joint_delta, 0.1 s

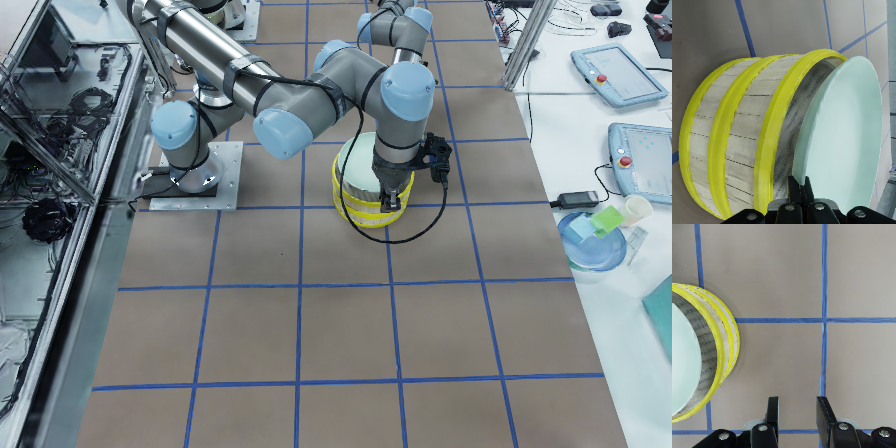R joints 48 -80 85 -96 -89 -42, 510 -654 293, 0 1 -100, 0 -100 -1, 30. L joints -121 -144 -58 -55 40 -17, 547 -350 149, -27 -73 -63, -21 -59 78, 3. Camera 403 -1102 1009, 0 48 -87, 100 -2 -1

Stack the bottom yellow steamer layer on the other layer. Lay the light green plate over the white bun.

R500500500500500500499 L500500500500500500517
